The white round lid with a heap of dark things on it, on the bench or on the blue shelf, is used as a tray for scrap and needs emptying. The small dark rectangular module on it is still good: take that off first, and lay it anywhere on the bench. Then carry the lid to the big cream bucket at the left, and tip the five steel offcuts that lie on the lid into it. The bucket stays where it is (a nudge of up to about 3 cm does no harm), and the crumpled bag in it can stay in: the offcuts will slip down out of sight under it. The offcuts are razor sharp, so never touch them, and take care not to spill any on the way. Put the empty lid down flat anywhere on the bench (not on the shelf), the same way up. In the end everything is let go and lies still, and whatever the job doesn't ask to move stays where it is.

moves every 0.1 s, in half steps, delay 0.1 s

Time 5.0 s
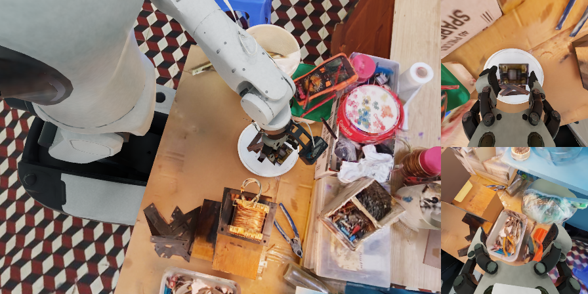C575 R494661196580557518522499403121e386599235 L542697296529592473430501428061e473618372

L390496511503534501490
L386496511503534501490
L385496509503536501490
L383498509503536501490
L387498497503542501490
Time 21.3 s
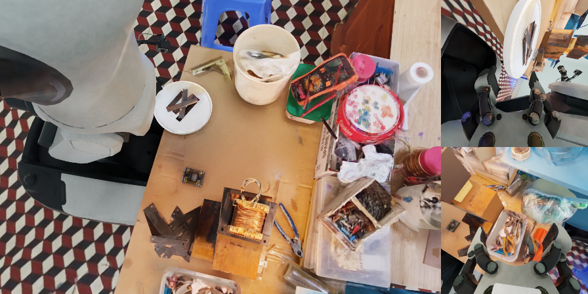C575 R494661196580557518522499403121e386599235 L453707351556550434531413461064e418600408

L521524474494500496493
L520518477497500497490
L516512480499500498493
L511504488500500500484
L504500494500500500484
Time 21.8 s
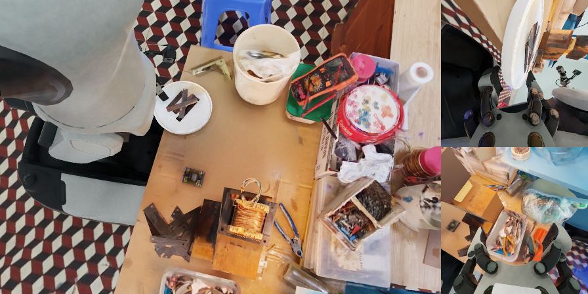C575 R494661196580557518522499403121e386599235 L457712345558546432528411464050e422606401

L502498499500498500484
L498498501500498500484e510500511
L498498501500500500484e510502511
L497498497500504500484
L499502498500502500484
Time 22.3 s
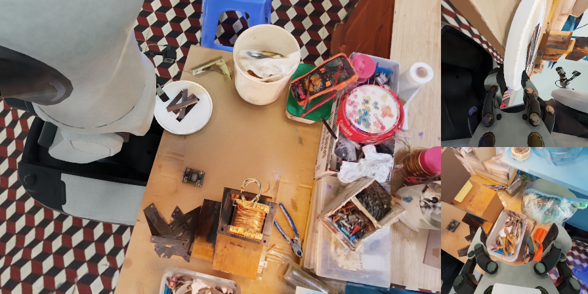C575 R494661196580557518522499403121e386599235 L458711345558546433528411464029e423606402

L498502501500500500492
L498502501500500500492
L498502501501500502492
L498504501
L498504501
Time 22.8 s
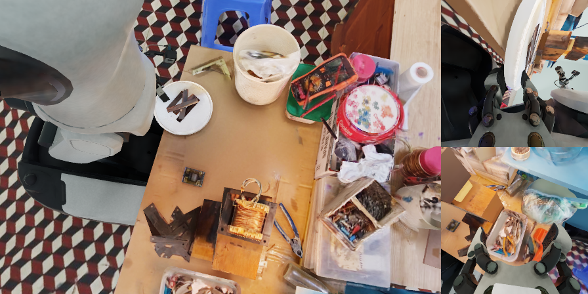C575 R494661196580557518522499403121e386599235 L458711345558545432528411465028e423606403

L496504501
L496504501
L496502501
L496502501
L498504501
L500492500499500498490
L502482499496500495490
L508462497491500492490
L513448496488500489485
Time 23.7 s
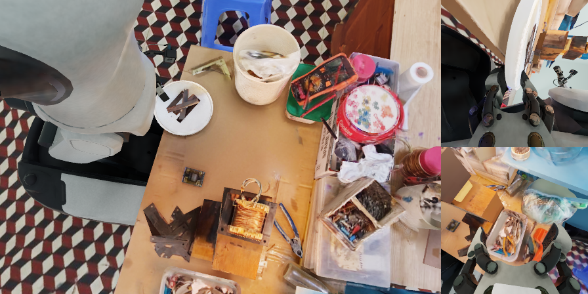C575 R494661196580557518522499403121e386599235 L458708344559542431526409467024e423605404

L521440499486500490486
L526440502489500493487
L535426509491500497488
L542414513491500499492
L540404512491500499492
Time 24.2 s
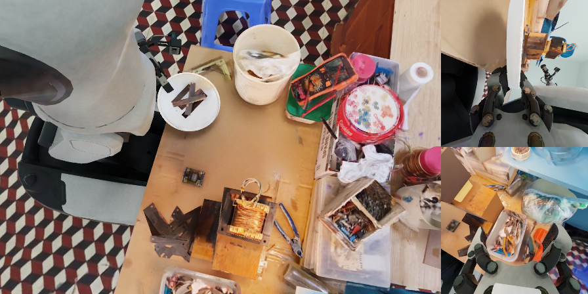C575 R494661196580557518522499403121e386599235 L465692345561532428521405476018e421598414

L533400504492500501492e509440571
L520398497492500503490
L515394493492500503490
L520398496491494503490
L530402501490490501490
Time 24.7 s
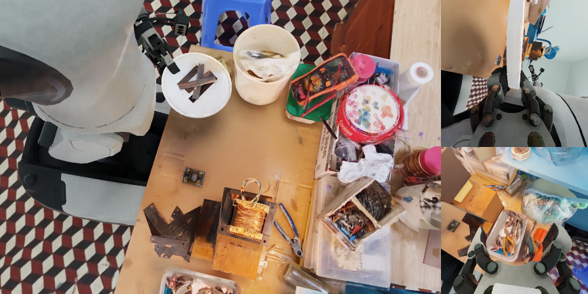C575 R494661196580557518522499403121e386599235 L473668346561529427523404482018e423583430

L546426510490484501490
L561446518488476502490
L569470523488474502490
L568486526488474502490
L551494521491480499490e487512485
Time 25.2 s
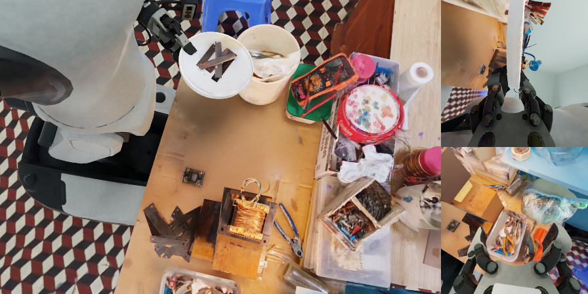C575 R494661196580557518522499403121e386599235 L486654350573524436528404496018e424576434

L536496513495486497490e482510485
L518500509498492501490
L506500504
hold
hold
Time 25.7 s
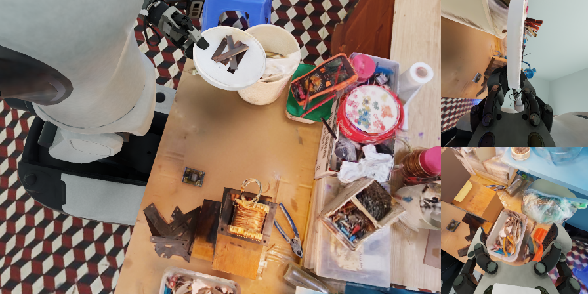C575 R494661196580557518522499403121e386599235 L492654353579522442528404501018e423578433

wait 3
L503496501499500503490
L504492501497500509490
L507484502493500517490
L509476503491500522490
L514474504491502524490
L514472504489502525490
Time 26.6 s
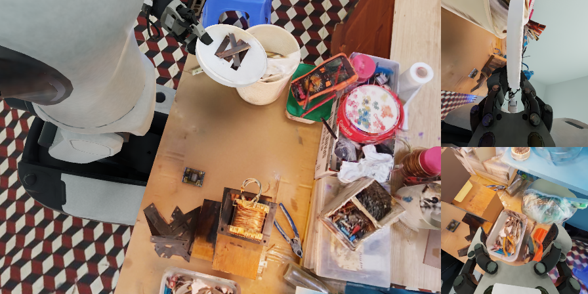C575 R494661196580557518522499403121e386599235 L494650354575531441544410508018e430571439

L516472503489502523490e544458532
L516472503491502524490e549456528
L519470506491500524490
L516470505491502524490
L519472506489502525490
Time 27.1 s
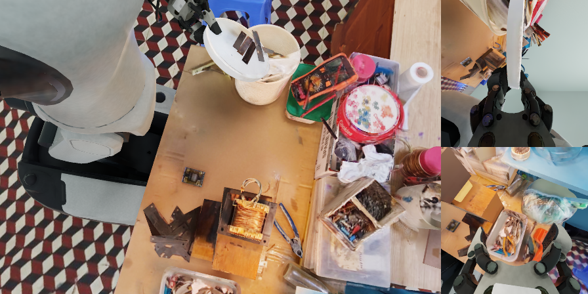C575 R494661196580557518522499403121e386599235 L499644355567541438561423515018e444561446

L523470507488502527490
L518478503492504520490
L504486494496508514490
L495498497499504509490
L490502495501506504490e500494500
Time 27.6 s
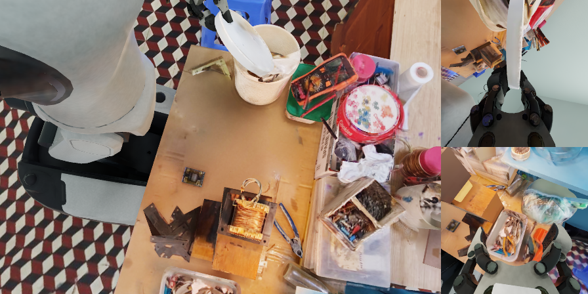C575 R494661196580557518522499403121e386599235 L504638357560547435574436521018e479548445

Le470500510
L505498503
hold
hold
hold
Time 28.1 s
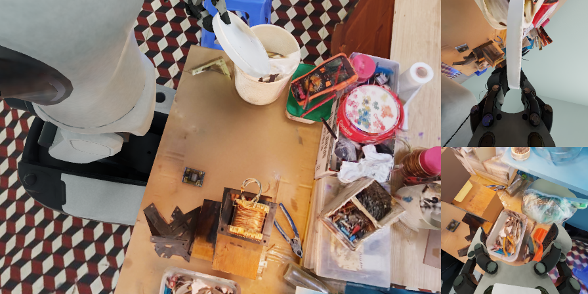C575 R494661196580557518522499403121e386599235 L503638357558548434575437520018e478548446

L494504494502508493504
L486508484504518488500
L477516474508528478500
L470520466509538470500e353552513
L480524471508534466500e408554495
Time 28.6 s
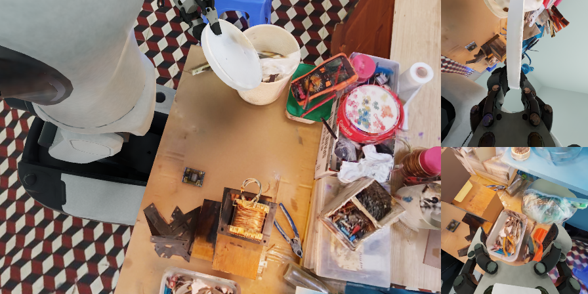C575 R494661196580557518522499403121e386599235 L497641351549544425569428503018e462553448

L472526459508542468500
L468538456513542468500
L468548456515540468500
L472572454520534472500
L475592456525528475500
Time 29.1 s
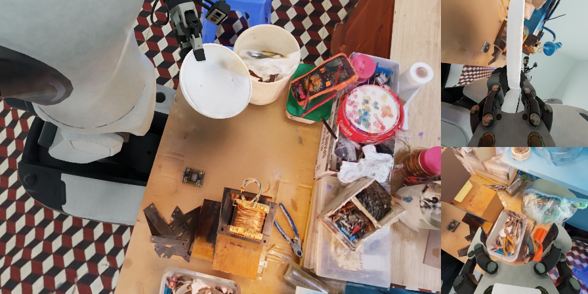C575 R494661196580557518522499403121e386599235 L487654339529544415538413468018e445571443

L485600461525514481500
L491608467527502487500
L493608473527496491500
L494604475525496494500
L496580482517498494500e475552449
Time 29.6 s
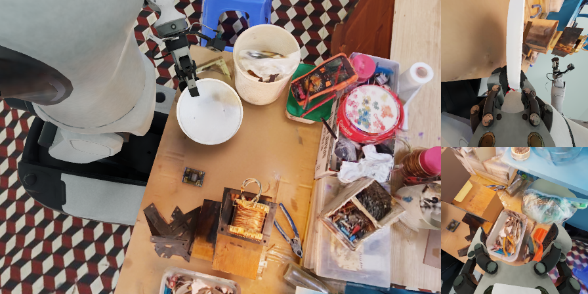C575 R494661196580557518522499403121e386599235 L484678332530560425526420446018e437589433

L500556487508498497500e482536460
L500548500504498499507
L500544506
L494544513500500500514
L492546515500500500512
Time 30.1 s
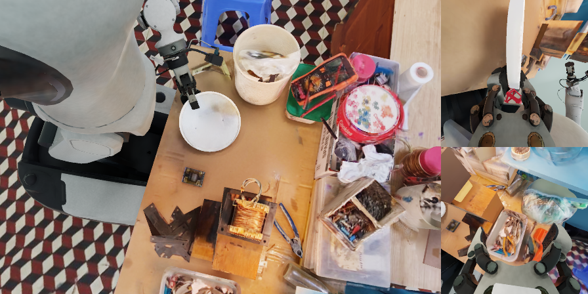C575 R494661196580557518522499403121e386599235 L483692331532563429525422442021e434597424

L491550518502500499514
L493550517502500499507
L493544517501500502509
L494538515501500502506
L498522507
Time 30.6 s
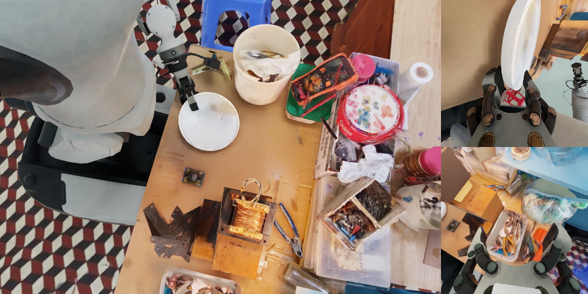C575 R494661196580557518522499403121e386599235 L481704335532563429525423442039e435601420

L499508503
hold
hold
hold
L494498508
L491498518
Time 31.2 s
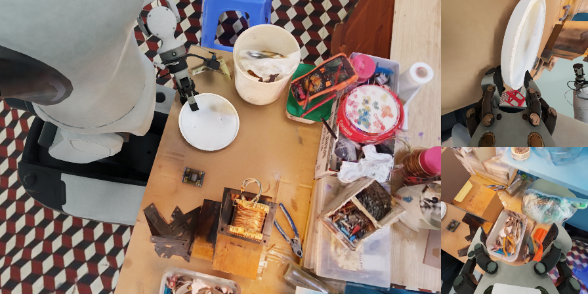C575 R494661196580557518522499403121e386599235 L481705336532563429525423442041e435602420

L488496527500500500509
L487494532502498499509
L490474527502498499517
L492454520500500500513
L495434516500500500525
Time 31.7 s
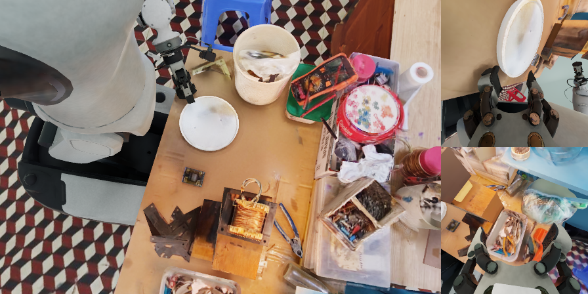C575 R494661196580557518522499403121e386599235 L478702342532564430525423442057e434597424

L493422517500500500519
L493436511498500501516
L496458506500500500508
L497482505
L499494503
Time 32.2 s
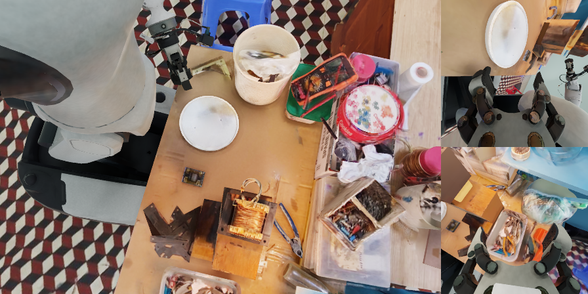C575 R494661196580557518522499403121e386599235 L477688344532563430525423442084e434587433

hold
hold
hold
hold
hold
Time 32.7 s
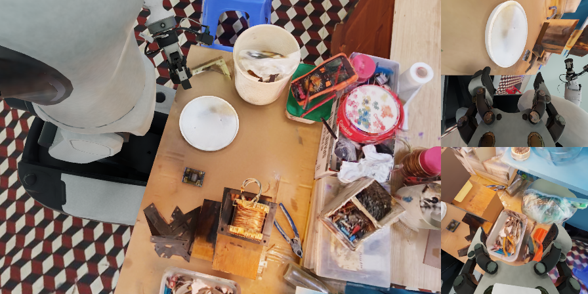C575 R494661196580557518522499403121e386599235 L477687345532564430525423441084e434586433

hold
hold
hold
hold
hold
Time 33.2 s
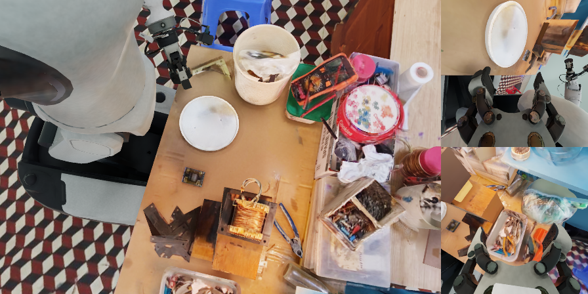C575 R494661196580557518522499403121e386599235 L477687345532563430525423442084e434586433

hold
hold
hold
hold
hold
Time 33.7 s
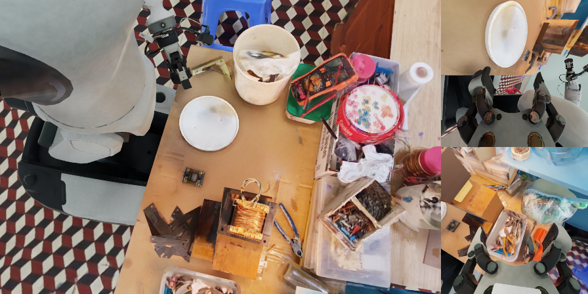C575 R494661196580557518522499403121e386599235 L477687345532563430525423442084e434586433

done
